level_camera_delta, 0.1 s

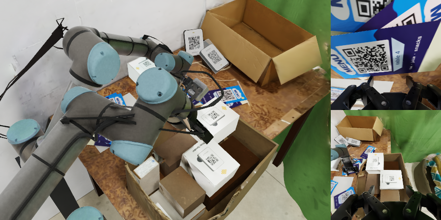R 87 694 518, 35 88 31, 65 1 -76, 88. L -36 1120 918, -42 81 -41, 70 0 -71, 88. Camera 1126, 0 76 65, 100 0 0

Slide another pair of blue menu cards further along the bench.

L499496499500500500500
